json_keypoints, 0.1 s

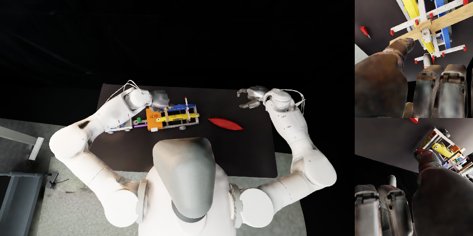R 518 -300 222, -6 36 -93, -100 -9 3, 52, tips -48 -67 196, -45 -131 200, -20 -80 98, 0 -81 92, 18 -88 81. L 448 121 229, 9 -9 -99, 49 -86 12, 26, tips -42 79 190, -40 118 196, -16 79 100, 3 80 94, 21 85 83. Camera 67 45 1156, 34 1 -94, 4 -100 0
{"right": {"points": [525.3, -343.4, 333.9, 553.9, -296.7, 221.1, 481.9, -303.3, 223.3], "thumb": [-48.4, -67.1, 196.1], "index": [-44.7, -130.7, 199.9], "middle": [-20.5, -79.6, 98.2], "ring": [-0.2, -80.7, 92.5], "little": [18.2, -88.2, 80.8]}, "left": {"points": [437.4, 131.8, 348.0, 459.6, 100.8, 231.9, 436.8, 140.7, 226.1], "thumb": [-41.6, 79.1, 190.3], "index": [-39.8, 118.5, 196.0], "middle": [-16.2, 79.4, 100.4], "ring": [3.0, 79.5, 93.8], "little": [21.4, 84.9, 82.7]}}

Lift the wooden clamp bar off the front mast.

{"right": {"points": [525.4, -343.4, 333.9, 555.4, -296.6, 221.1, 480.7, -303.5, 223.3], "thumb": [-48.2, -67.7, 196.0], "index": [-44.4, -129.9, 199.9]}, "left": {"points": [450.3, 131.4, 344.7, 486.8, 111.0, 229.7, 470.8, 156.1, 226.6], "middle": [-16.1, 79.3, 100.5]}}
